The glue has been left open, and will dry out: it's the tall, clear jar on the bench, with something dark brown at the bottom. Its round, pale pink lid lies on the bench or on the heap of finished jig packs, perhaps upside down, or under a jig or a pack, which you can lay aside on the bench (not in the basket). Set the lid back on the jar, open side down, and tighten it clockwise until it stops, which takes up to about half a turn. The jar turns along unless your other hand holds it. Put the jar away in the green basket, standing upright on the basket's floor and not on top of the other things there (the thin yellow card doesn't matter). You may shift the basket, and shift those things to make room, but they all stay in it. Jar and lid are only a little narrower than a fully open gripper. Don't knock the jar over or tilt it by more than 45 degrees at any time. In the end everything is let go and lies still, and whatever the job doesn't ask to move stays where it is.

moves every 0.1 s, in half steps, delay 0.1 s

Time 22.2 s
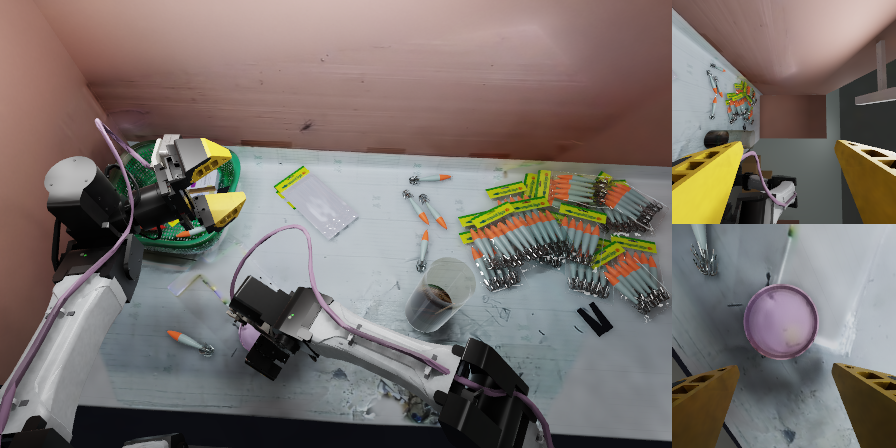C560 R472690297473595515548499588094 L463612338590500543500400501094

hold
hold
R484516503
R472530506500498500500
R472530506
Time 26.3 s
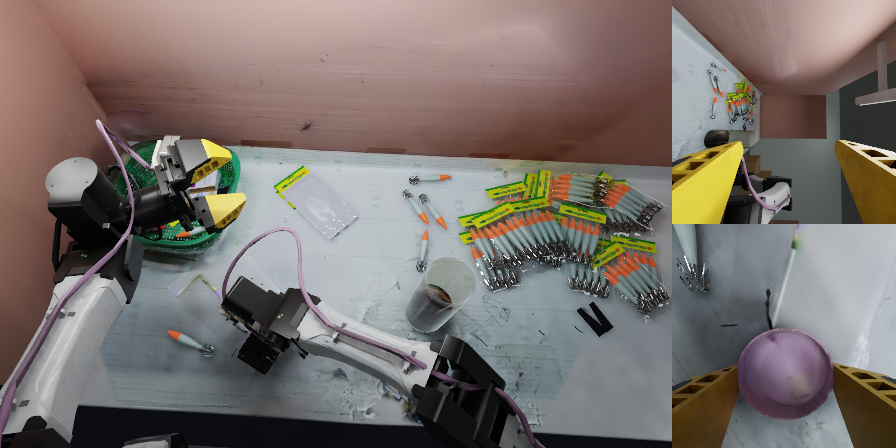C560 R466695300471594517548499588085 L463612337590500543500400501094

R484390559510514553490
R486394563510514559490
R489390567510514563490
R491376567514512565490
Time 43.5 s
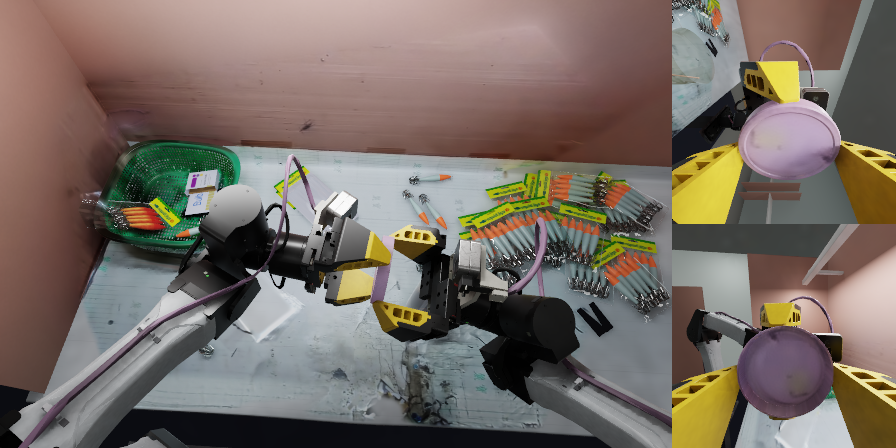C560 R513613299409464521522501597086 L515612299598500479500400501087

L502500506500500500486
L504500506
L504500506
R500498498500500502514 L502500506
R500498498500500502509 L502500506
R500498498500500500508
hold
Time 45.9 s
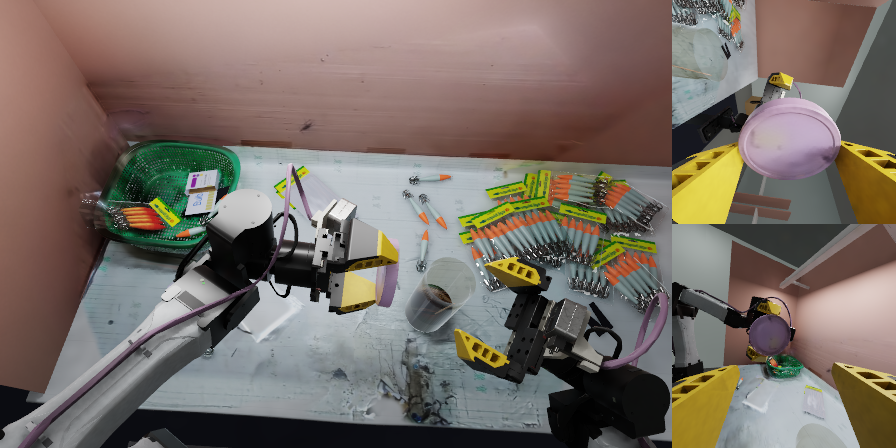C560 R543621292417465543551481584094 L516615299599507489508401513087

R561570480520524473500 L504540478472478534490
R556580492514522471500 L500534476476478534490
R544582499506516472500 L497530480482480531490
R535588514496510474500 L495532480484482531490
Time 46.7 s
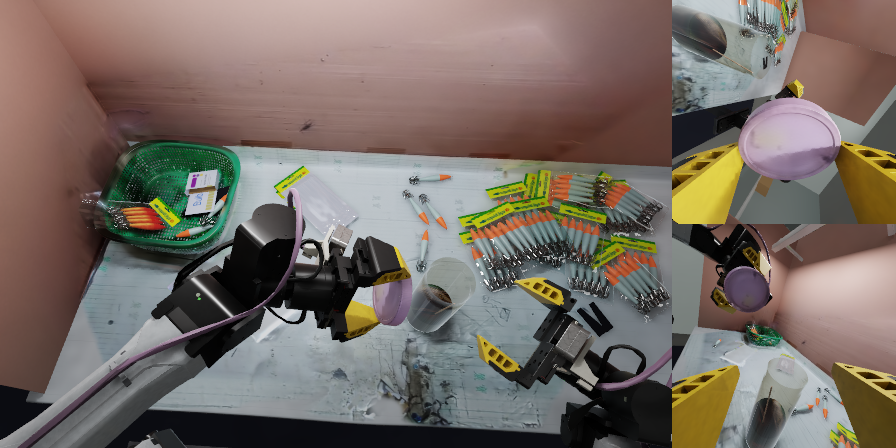C560 R558642296420483557559466573094 L519623295594534504531411533087

R514558531487494489500 L488532477490492531490
R519566543483494489500 L490530473490492533490
R521576541479492491500 L490532473490492537490
R520584533476492496500 L488546473489492541490
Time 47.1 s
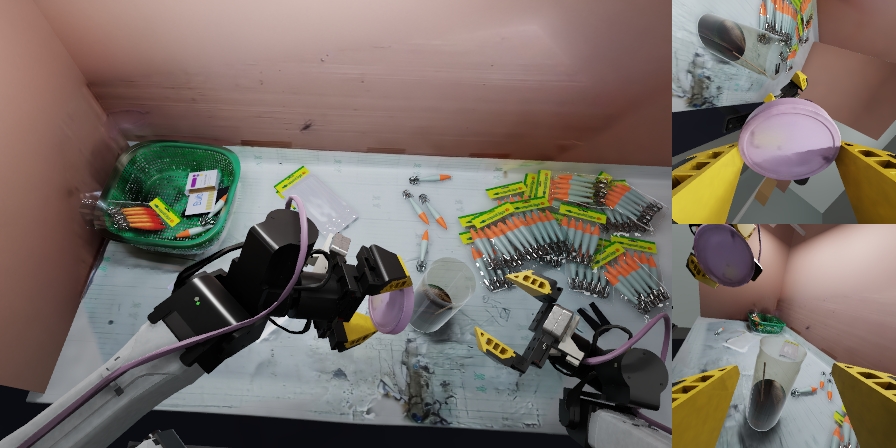C560 R561651302418492557556471577094 L518624293589545507540416537087

R520588525474490498500 L486552475487492543490
R517590517474490502500 L482554475489492545490
R515592511472490504500 L480552473491494545490
R512588503472490506500 L480548473493496543490
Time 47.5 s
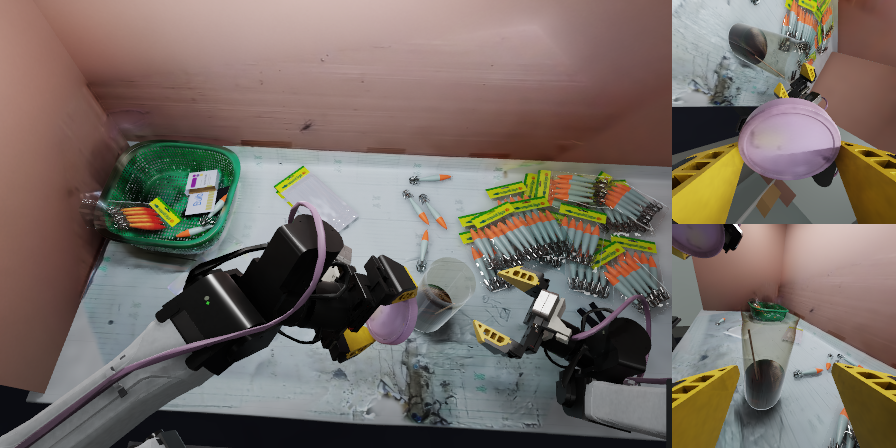C560 R564664308416500555554482582094 L518628290580560509552425541087

R508574495476492506500 L476548472493496549490
R503564492478494507500 L474550470496496554490
R501546490482496507500 L474544474495498544490
R499528488488496505500 L468546472497500548490
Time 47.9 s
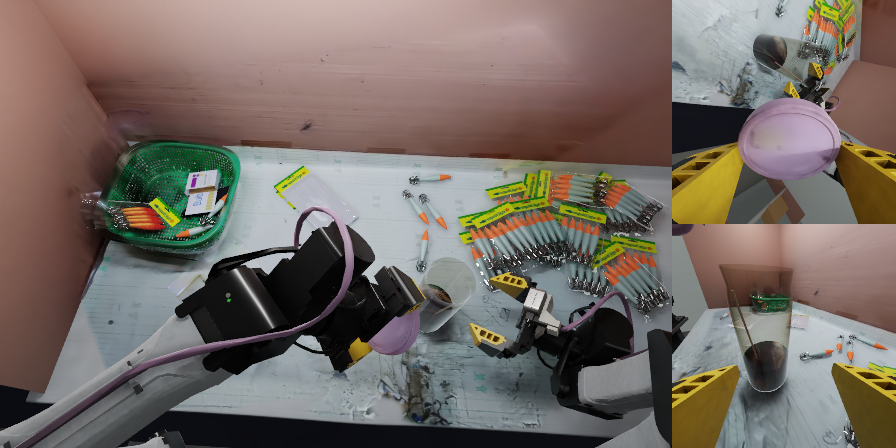C560 R566674309415504553553493585094 L518631288569572510563435542087

R501508490 L462548473498500552490
R501504490 L466546470502502556490
R501506490 L464546468502504556490
R501506490 L460542473501502550490
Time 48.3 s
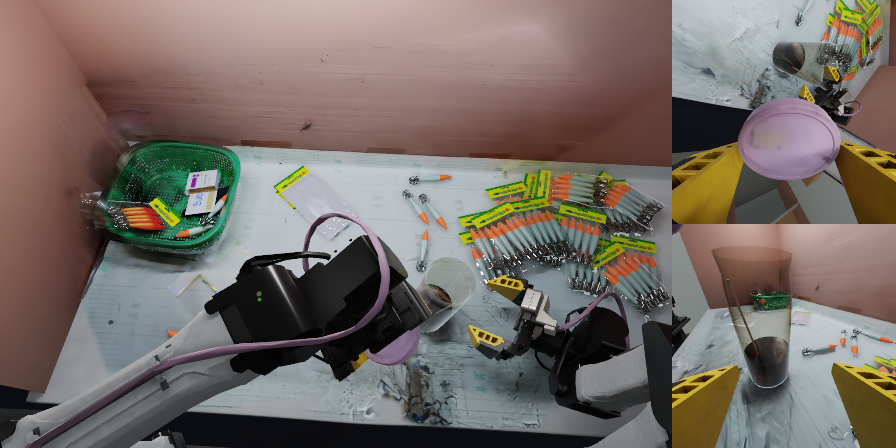C560 R565677309415505552552497585094 L518635285552585511576449541087

R499506490 L456538477501502548490
R499506492 L456534477503504546490
R498506494 L458532479503506546490
R500506494 L460530479503506544490
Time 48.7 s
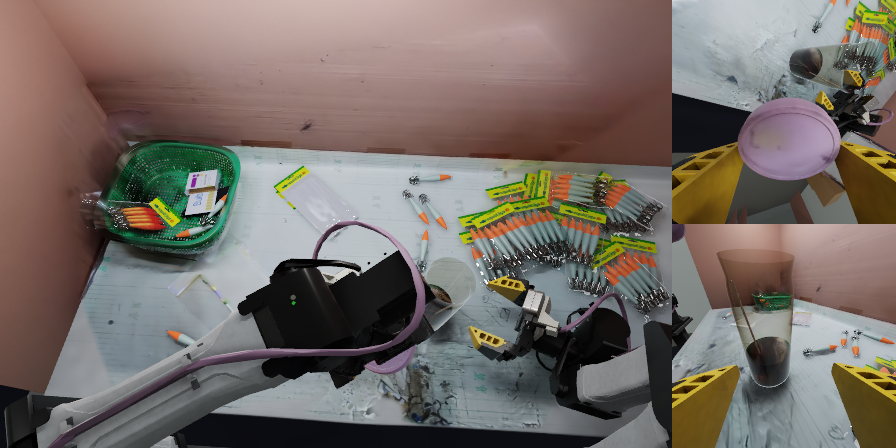C560 R566677308414505551551496586094 L516637283536592513584462538087

R500506496 L461528481503506542490
R500506496 L463524482500504534490
R500504500 L465520486500502526490
L467516488497500520490
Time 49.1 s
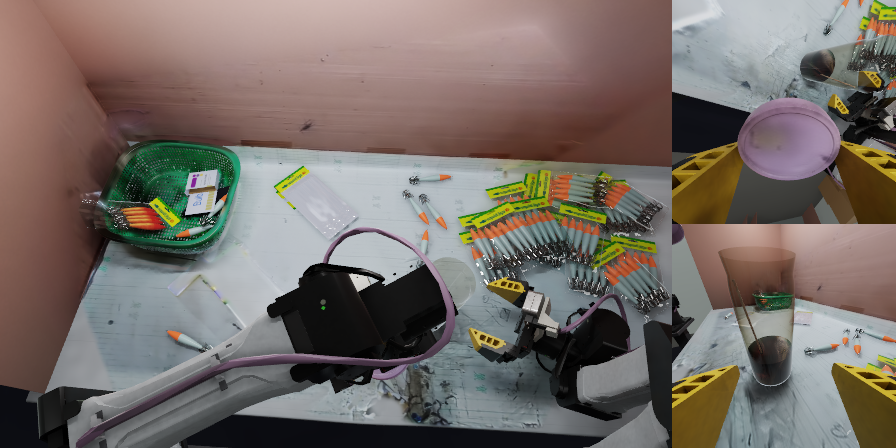C560 R566677308414505551551498586094 L515639282525596514589471535087

L471514488497500516490
L475514488497502514490
L477514488497502514490
L479512489497502512490
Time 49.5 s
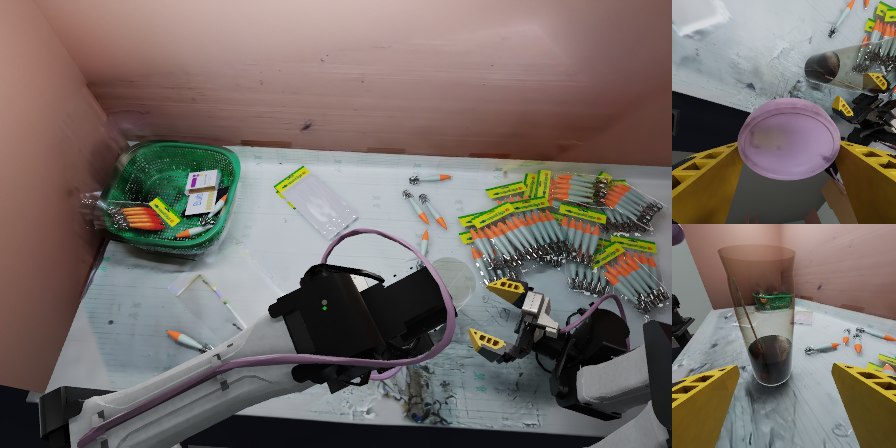C560 R566677307414505551551498586094 L513640281522596514590474535087

L485510491497500510490
L490508495498500506490
L496506498
L500504500
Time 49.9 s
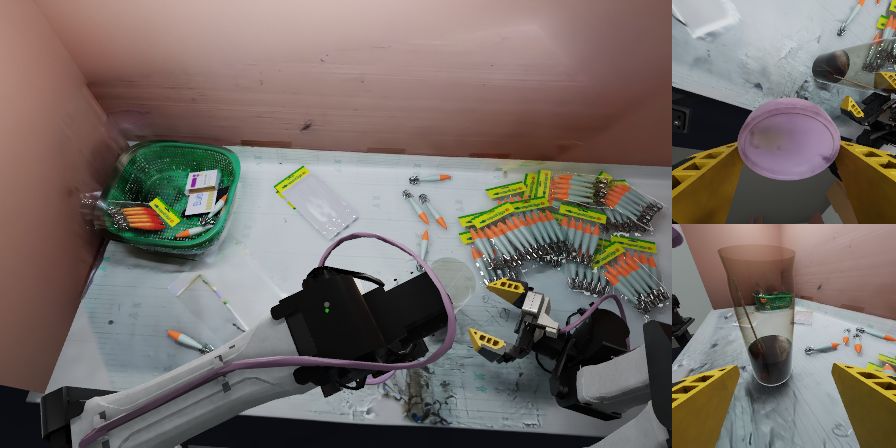C560 R566677307414505551551498586094 L511641280518597513591478535087

L500504500
L500504500
hold
hold
hold
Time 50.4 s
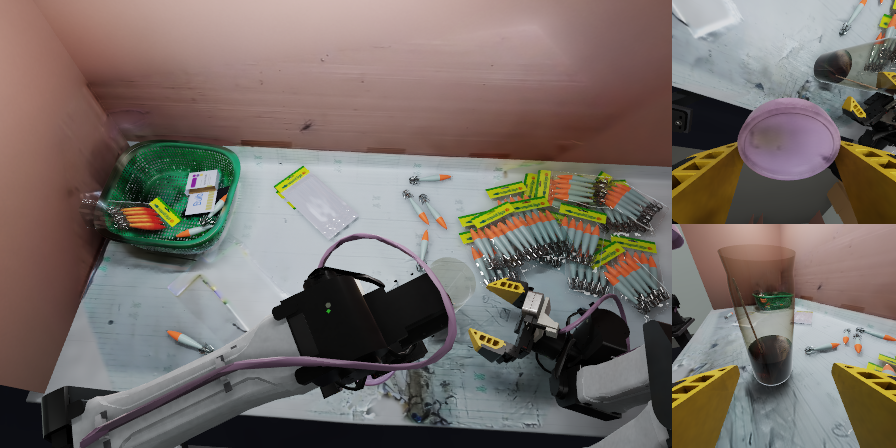C560 R566677307414505551551498586094 L511641280517598513591479535087

hold
R486508505498494500500
R472516508496488502500
R463522511494482502500
R455522511496478500500
R455514511500478500500
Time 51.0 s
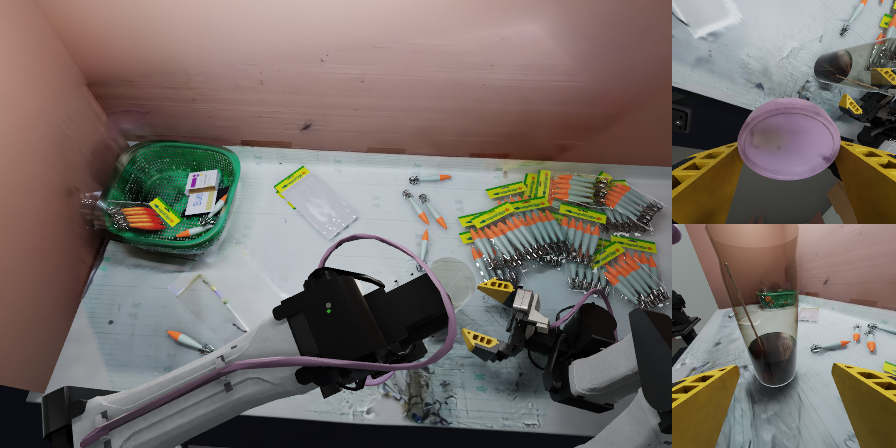C560 R562681309411506546546502589094 L511641280517598513591479535087

R453516509500478500500
R450518505498478500500
R452514505500478500500
R466508504502484500500
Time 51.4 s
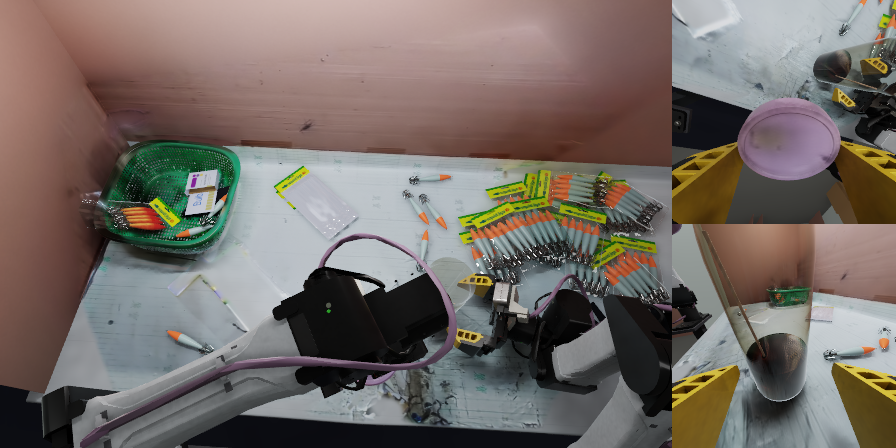C560 R555684311407507536536503593094 L511641280517598513591479535087

R470506502502486500500
R474506498502488500500
R472504498502486502500
R474504500502488502500
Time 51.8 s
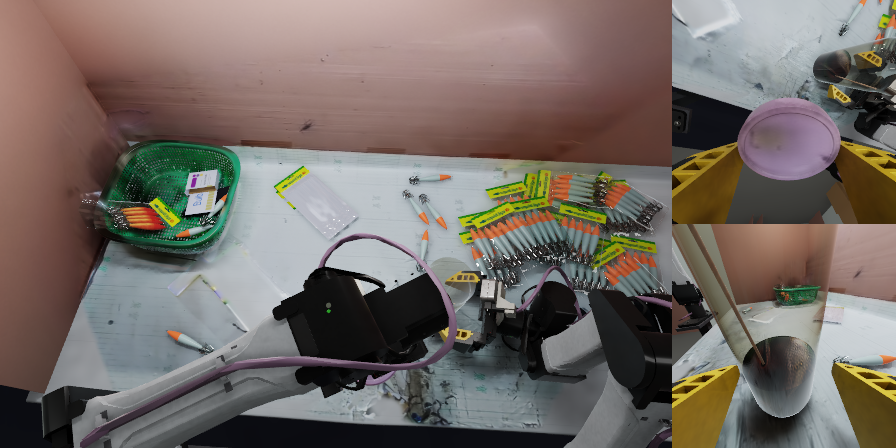C560 R550685312405507530530503595094 L511641280517598513591479535087

R482502499504490502500
R482496499506490502500
R482494501506490502500
R478494501506490502500
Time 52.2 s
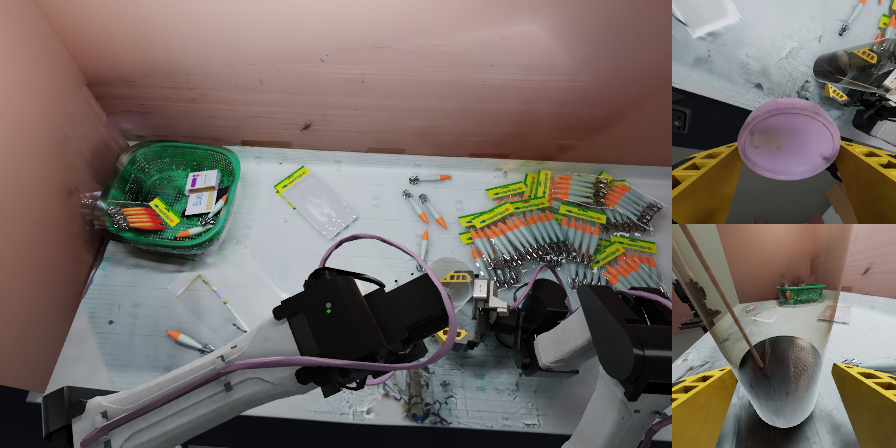C560 R548686312404507527527503596094 L511641280517598513591479535087

R480494499506490502500
R486494497504492500500
R492494497504494500500
R494494496
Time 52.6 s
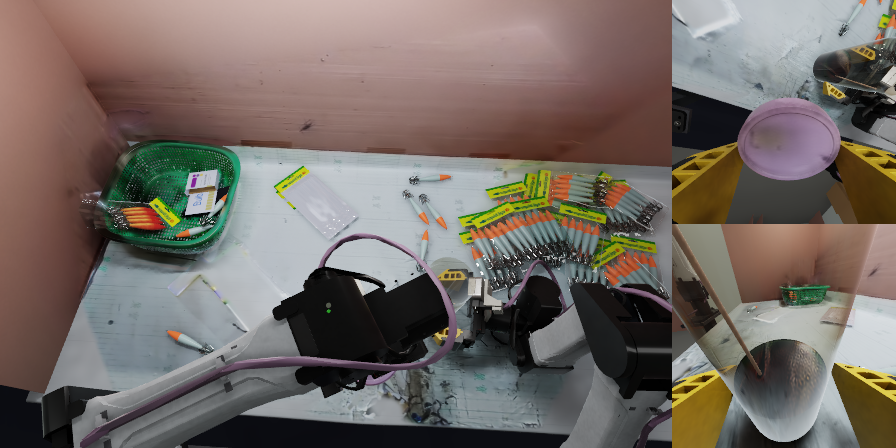C560 R546687312403507524524502597094 L511641280517598513591479535087

R494490498504496502500
R494490498504496502472
R494490498504496502472
R498492502504498500484
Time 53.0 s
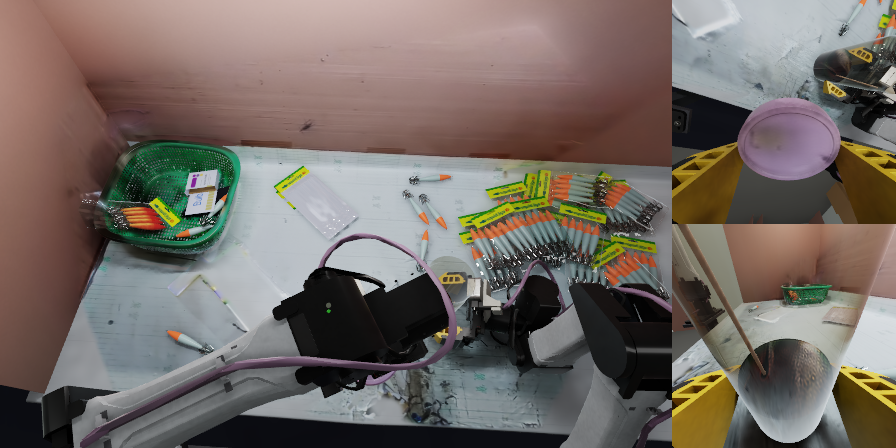C560 R546687312403507523523502597083 L511641280517598513591479535087

R498492500504498500484
R498492500504498500484
R498492500
R498492500
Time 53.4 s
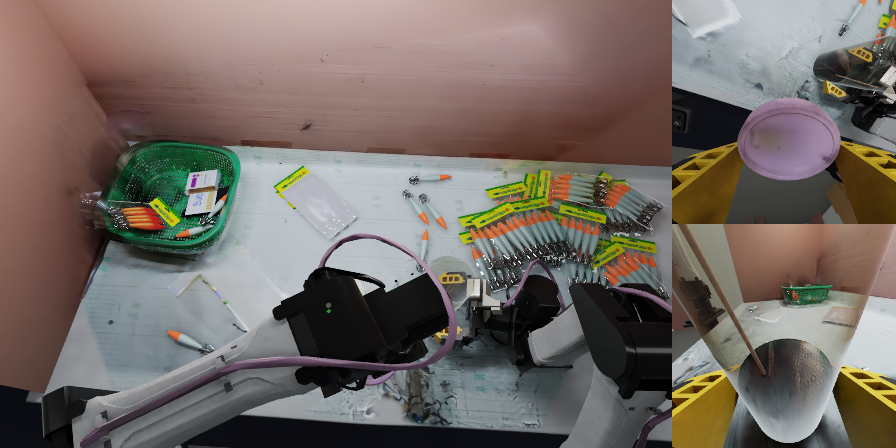C560 R545687312403507523523502597083 L511641280517598513591479535087

R500492500
R500492500
R500494502
R500494502
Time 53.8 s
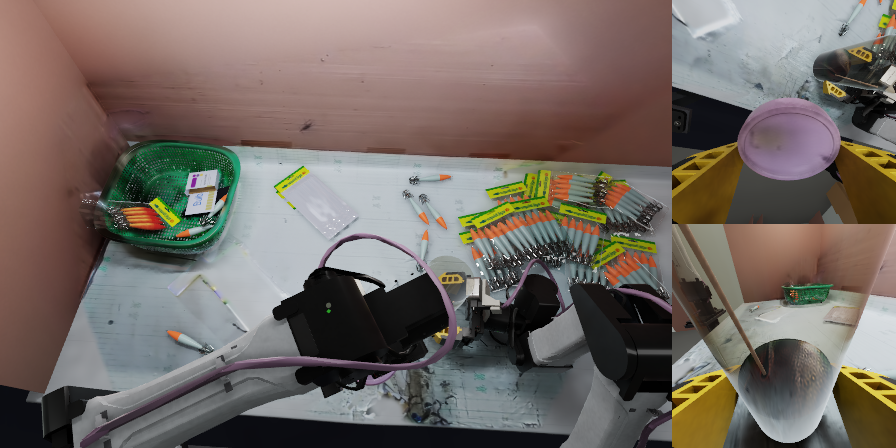C560 R545687312403507522522503597083 L511641280517598513591479535087

R500494502
R500494502
R500494502
R500494502
R500496502
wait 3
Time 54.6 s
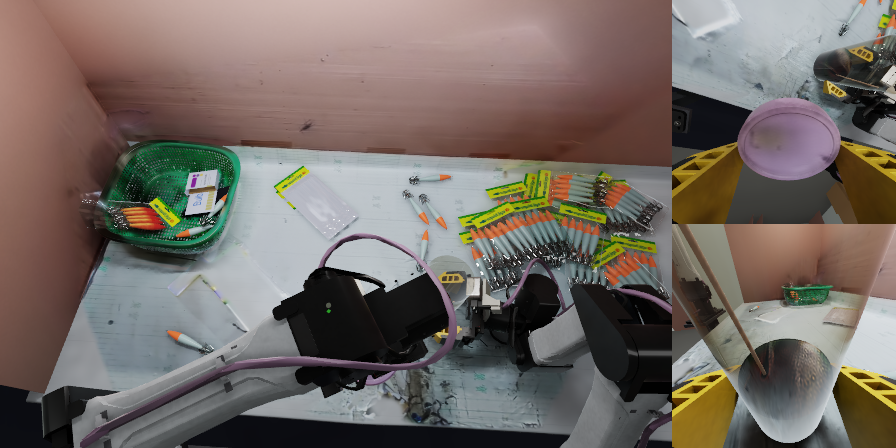C560 R545686312403507522522501597083 L511641280517598513591479535087

hold
hold
hold
hold
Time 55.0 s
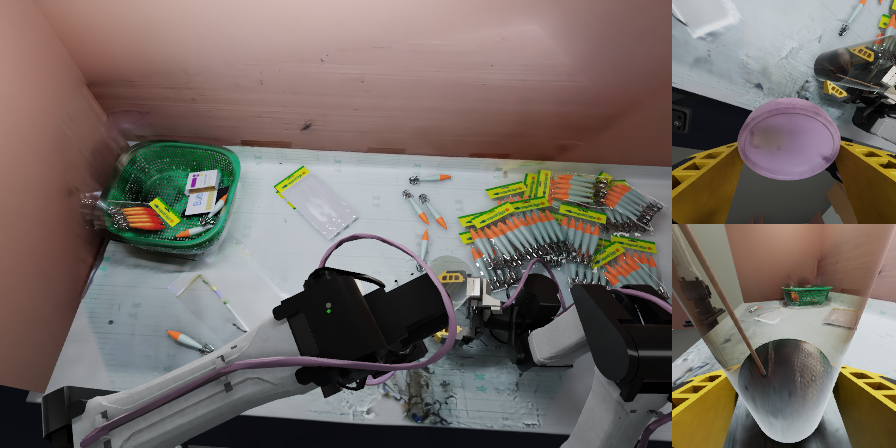C560 R545686312403506522522500597083 L511641280517598513591479535087

R492482497506498502490
R482462495514494501490
R453456493516492499490
R431458491514494497490
R417478492506498496490
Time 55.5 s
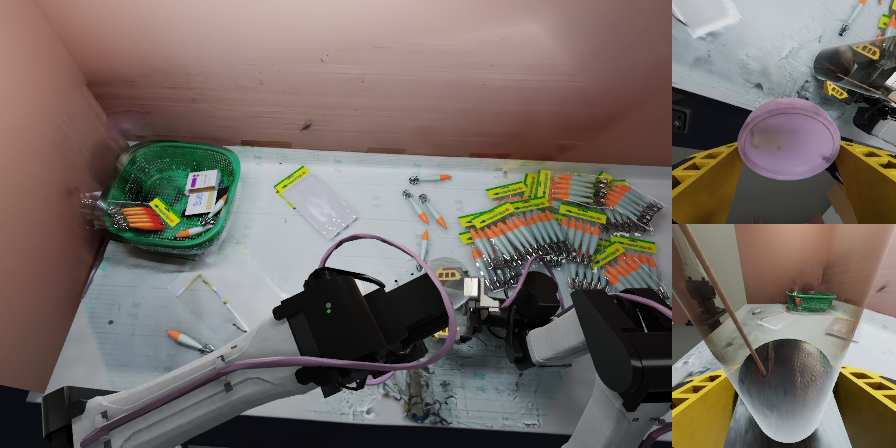C560 R541681311402505518517492598083 L511641280517598513591479535087

R416496498498504494490
R436506508494512494490
R437506516496516494490
R433502519498516494490
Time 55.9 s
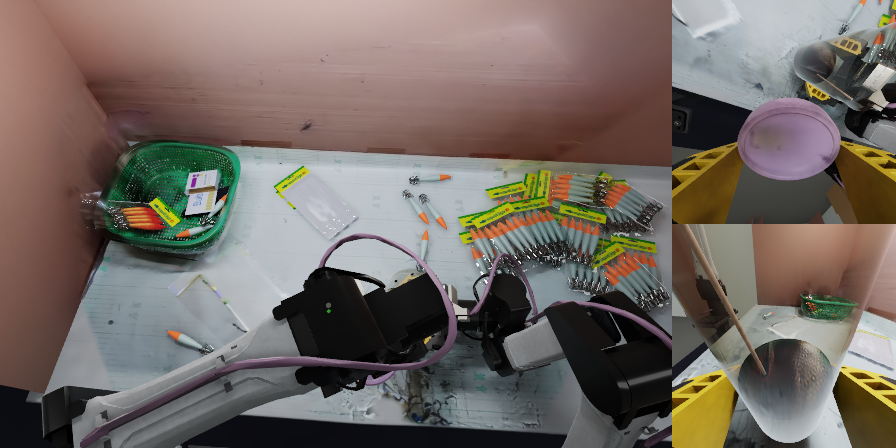C560 R527679307401506511510490599083 L511641280517598513591479535087

R437502520498516496490
R433502517498516496490
R431504517498518496490
R439506518498518496490
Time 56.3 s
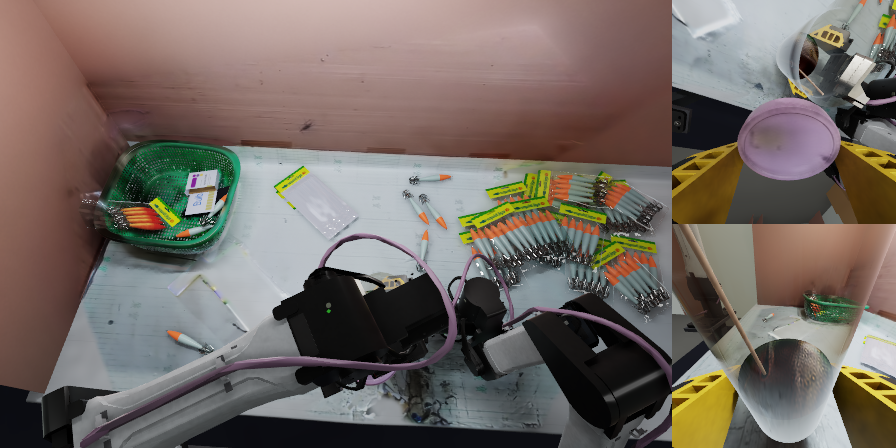C560 R515678305401508510509488599083 L511641280517598513591479535087

R433512515496516498490
R431520517494518498490
R447522520494518498490
R459528519494518496490
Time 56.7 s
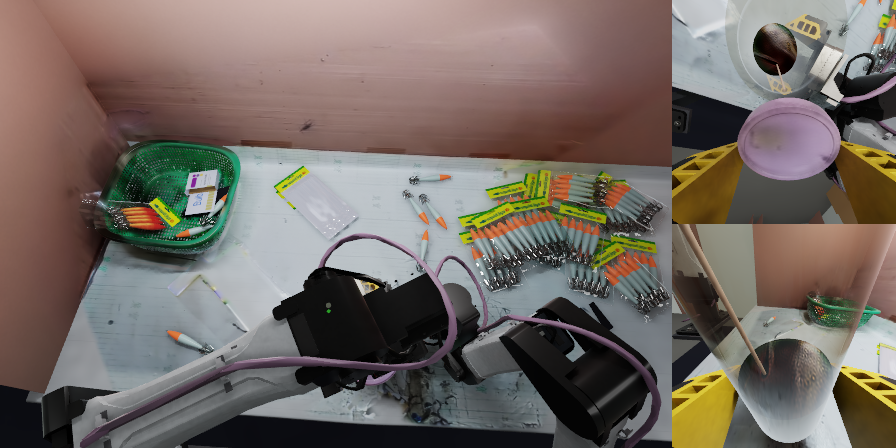C560 R503678303401508510509487599083 L511641280518598513591479535087

R474532524494516496490
R480538527492516497490 L493504515500494502490
R486540527492514497490 L486510527498490502490
R487536519494512496490 L482512535498486504490
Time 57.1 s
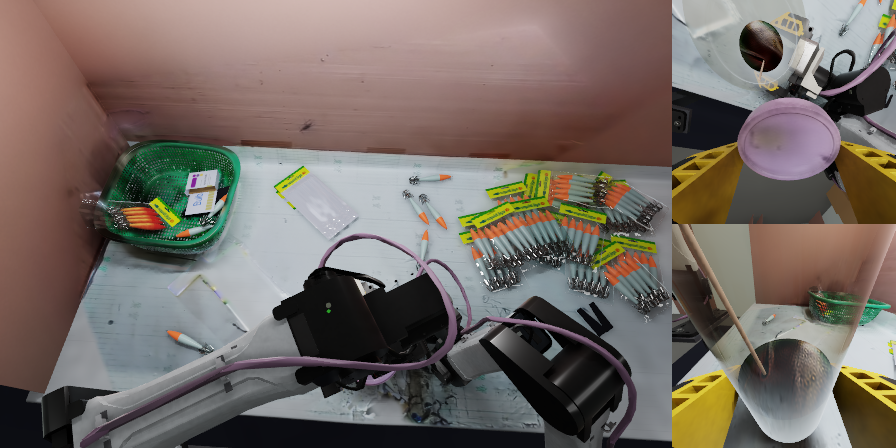C560 R498682303401511512511490599083 L511641280517598513591479535087

R491526517496510498490 L484512533498488504490
R495516520498510498490 L488510529498490502490
R497510520498510500490 L490510523498490502490
R499510520498510500490 L490512523498490504490
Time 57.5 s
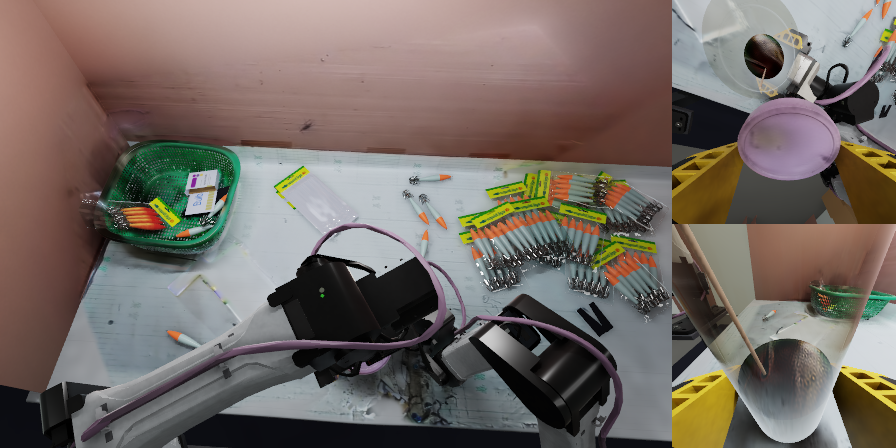C560 R497685303401512511510491599083 L508642284516598514590480540087

R499510518498510500490 L490512523498490504490
R501510518498510500490 L490512523498490504490
R501508516500510500490 L490514525498490504490
R501502512500508500490 L492514523498492504490
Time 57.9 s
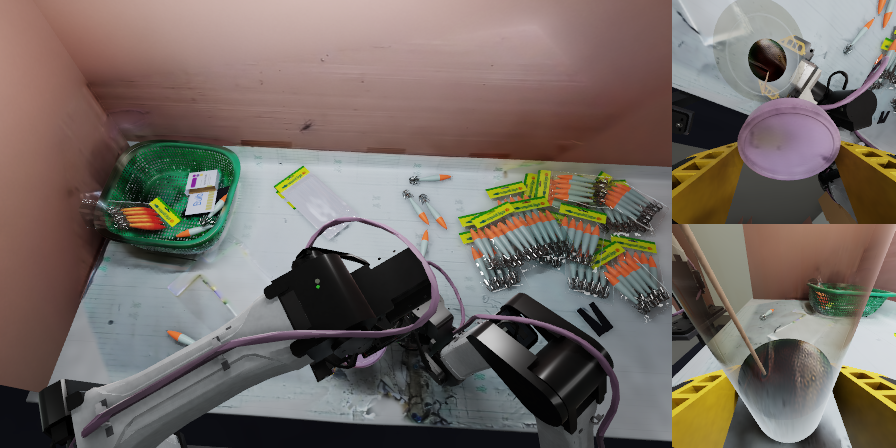C560 R497686304402513513512493599083 L507642287515598514588480543087

R501500508 L493514517498494504490
R500500504 L497514512498496504490
L499512510
L499512510
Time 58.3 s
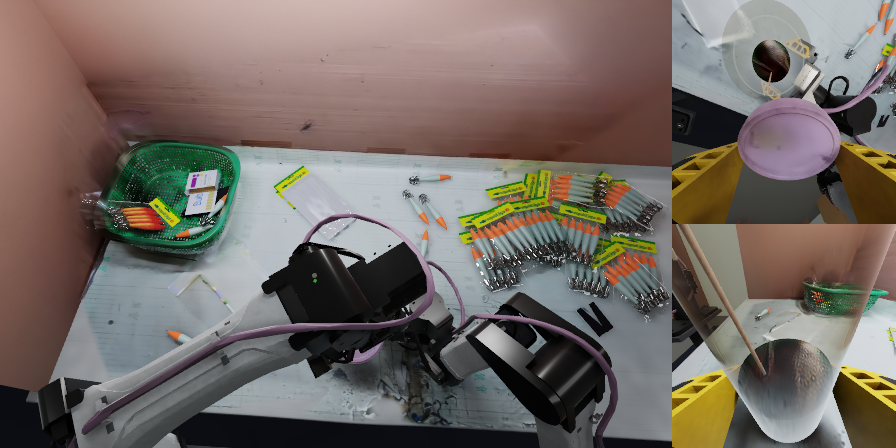C560 R497686305402513516516493598083 L506643288514598514588481544087

L499512510
L501510508
L500510506
L502506504
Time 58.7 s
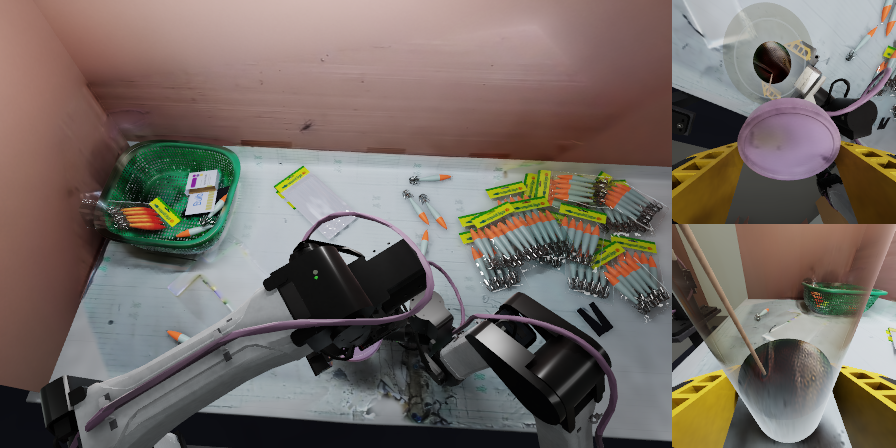C560 R497686305402513517516493598083 L506644289513598514587482545087

hold
hold
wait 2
L485500521500492498490
L473502540500486498490
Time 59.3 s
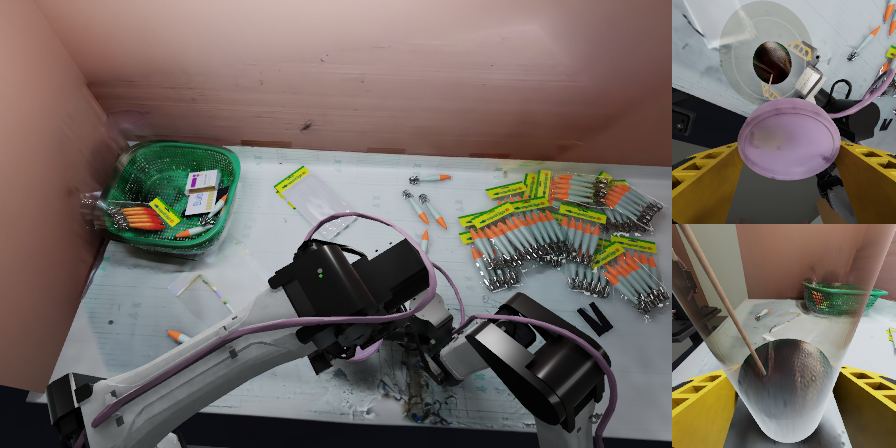C560 R497686305402513517516493598083 L506644289512598513587483546087

L460504555502482498490
L456502553502484498490
L472498530502492498490
L476496526502494496490
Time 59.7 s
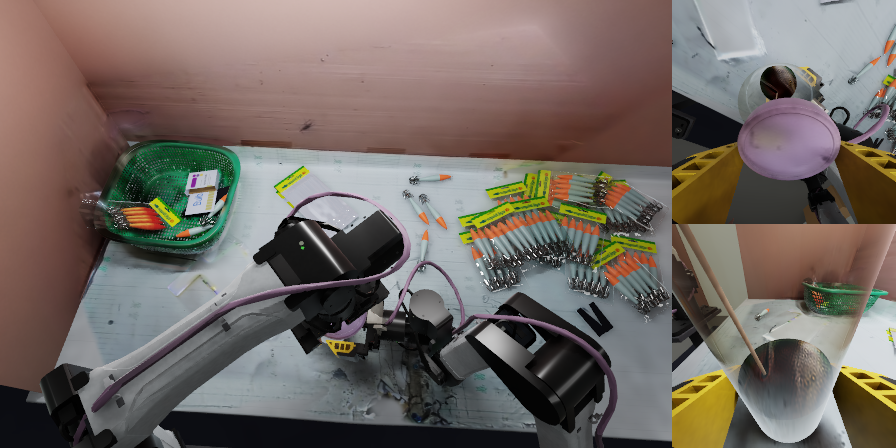C560 R497686305402513517516493598083 L500646298510598514581484556087

L477496522502496496490
L477498520500496498490
L485504511498498500490
L494508500496502500490
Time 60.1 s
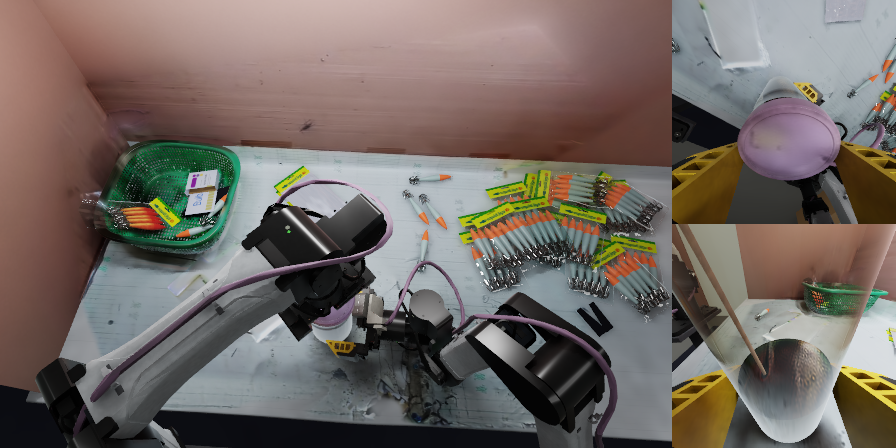C560 R497686305402513517516493598083 L496648303509599515578484560087

L500510496
L500516496494504502490
L502518496494504504490
L504518496494504504490
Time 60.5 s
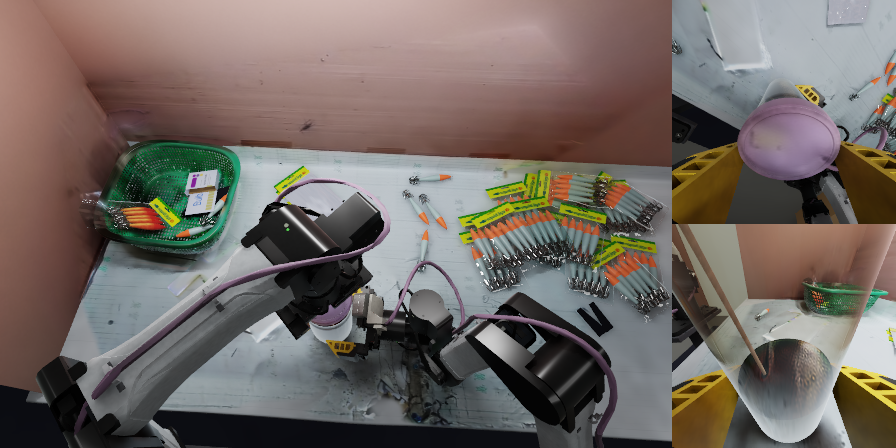C560 R497686305402513517516493598083 L495649303508599514578485561087

L504522498494504506490
L502526498492502507490
L502528502495502508490
L500518500496502504490
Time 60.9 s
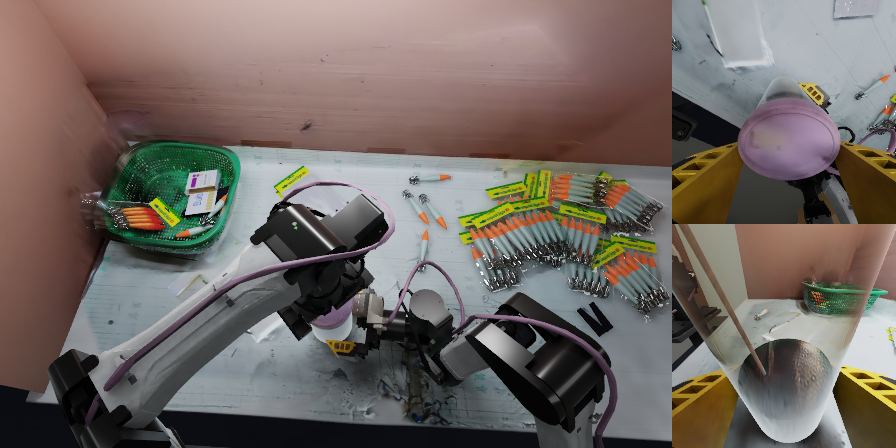C560 R497686305402513517516493598083 L496651303506599510578489561087

L500506500
L500504498
L500504498
L500504498
L500504498
L500504498
L500504498
L500504498
L500500498
L500494498
L500494498500502502514
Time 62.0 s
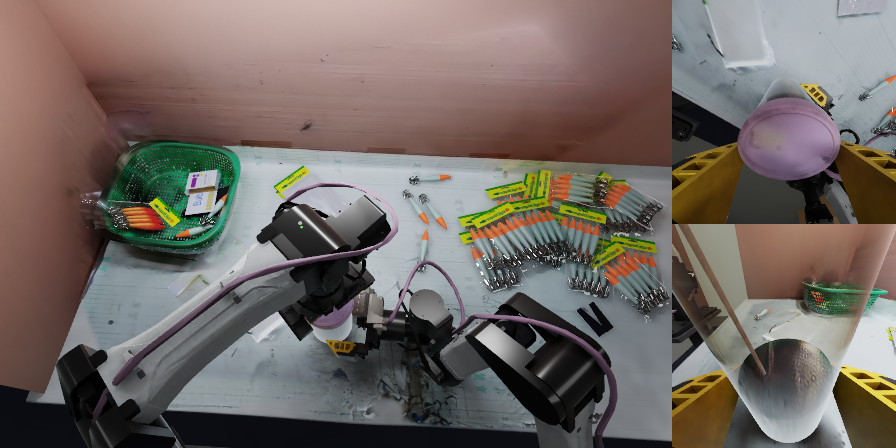C560 R497686305402513517516493598083 L496652303505599510579490561087

L500494498500502502510
L500496500500502500484
L502494500500502500478
L504498502502502498486
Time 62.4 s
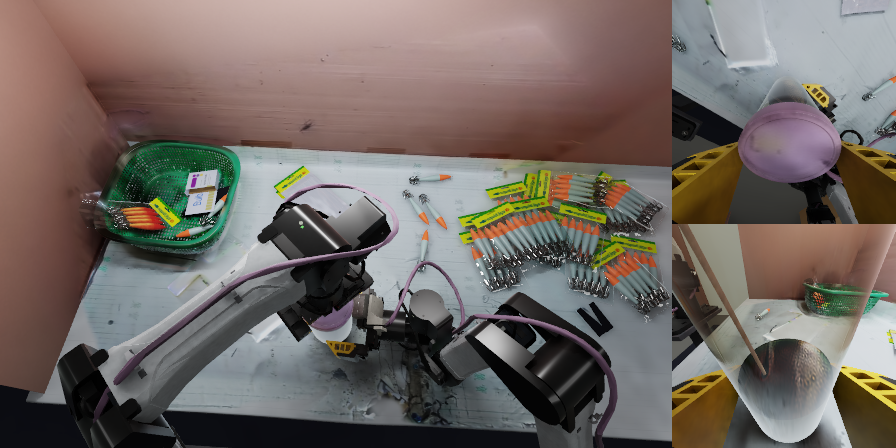C560 R497686305402513516515491598083 L495653303504600509579492561087

L504504502502502498486
L504508502502516500486
L504510502504530502490
L502510502504544502490
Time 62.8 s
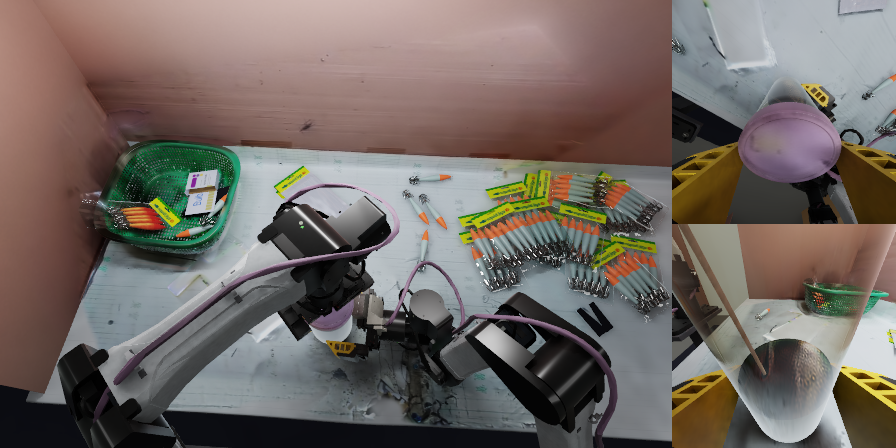C560 R497686305402513516515492599083 L495653303504600509581491558087

L502512500504550504490
L502510500504554504490
L502512500502556506490
L502510500502558506490
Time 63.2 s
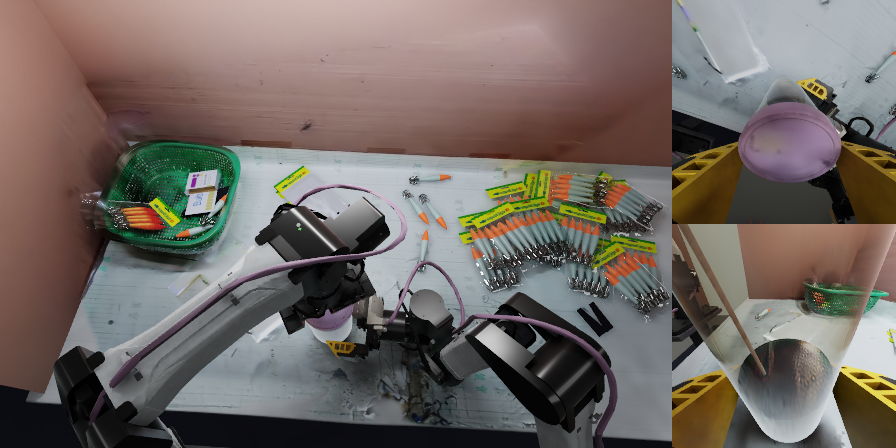C560 R497686305402513516515492599083 L495653303505599510592491538087

L502508500502558506490
L500508500502558504490
L500508500502558504490
L500508498502560504490
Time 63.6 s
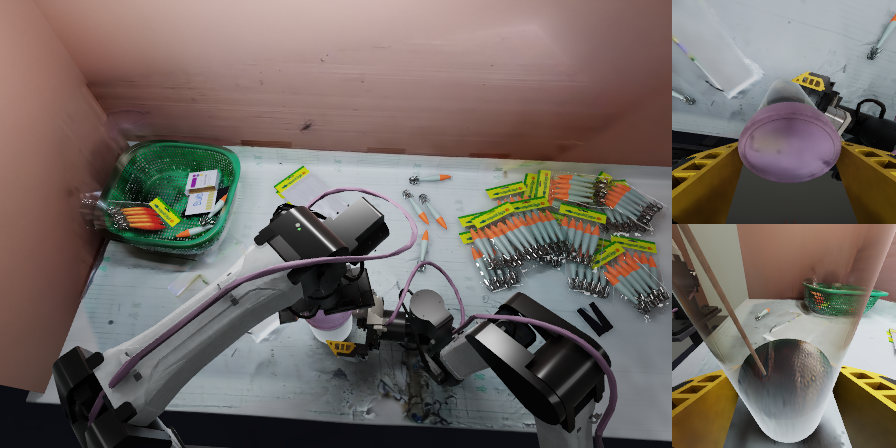C560 R497686305402513516515492598083 L495653303505599510599493514086

L502506498502562506490
L502504498504566506490
L502506500504566506490
L502510500502566504490
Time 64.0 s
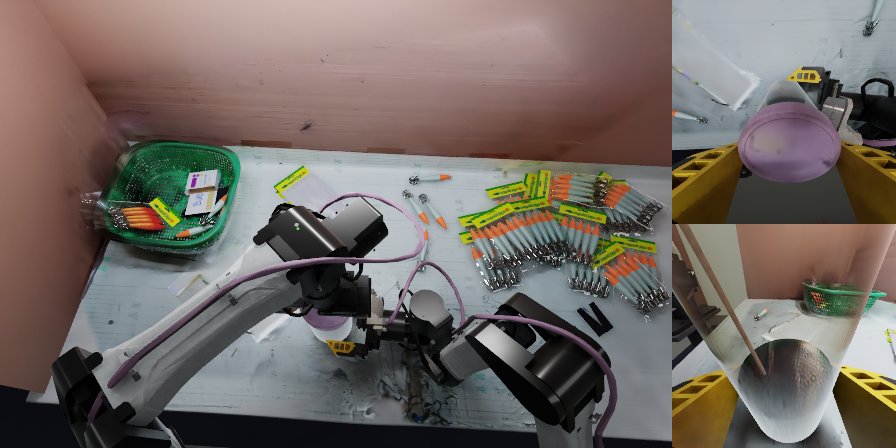C560 R497686305402513517516491598083 L495653303505599510599496490086

L502508500502566504490
L502504498502566504490
L502500496502566504490
L502498496502566504490
